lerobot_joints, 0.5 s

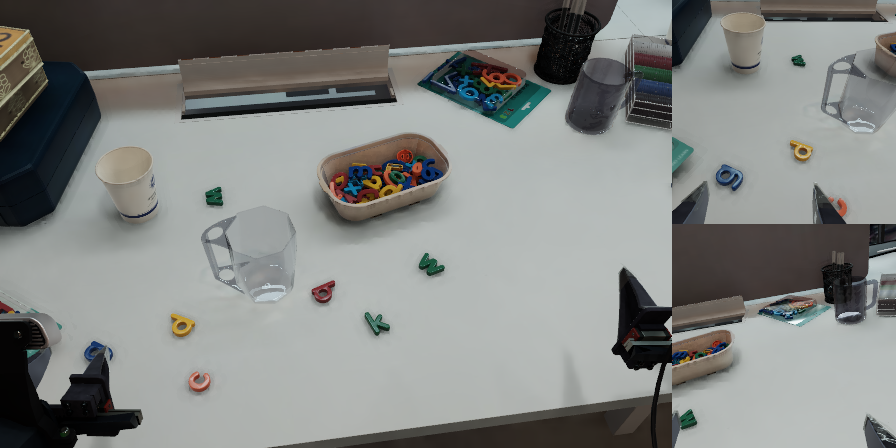R joints -1 0 2 -3 -2 10, 242 -304 164, 100 0 -7, -1 -98 -19, 88. L joints -18 20 13 -11 -7 -5, 244 245 146, 92 -17 -36, -16 -99 6, 47. Camera -52 50 622, 66 -9 -74, -13 -99 0
{"right_j1.pos": -1.4, "right_j2.pos": 0.2, "right_j3.pos": 1.5, "right_j4.pos": -3.5, "right_j5.pos": -1.5, "right_j6.pos": 10.4, "right_grip.pos": 100, "left_j1.pos": -18.2, "left_j2.pos": 20.5, "left_j3.pos": 12.8, "left_j4.pos": -11.3, "left_j5.pos": -7.2, "left_j6.pos": -5.0, "left_grip.pos": 54}

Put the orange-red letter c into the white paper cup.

{"right_j1.pos": -1.4, "right_j2.pos": 0.2, "right_j3.pos": 1.5, "right_j4.pos": -3.5, "right_j5.pos": -1.5, "right_j6.pos": 10.4, "right_grip.pos": 100, "left_j1.pos": -33.3, "left_j2.pos": 58.9, "left_j3.pos": 37.5, "left_j4.pos": -31.8, "left_j5.pos": -12.7, "left_j6.pos": -15.1, "left_grip.pos": 48}
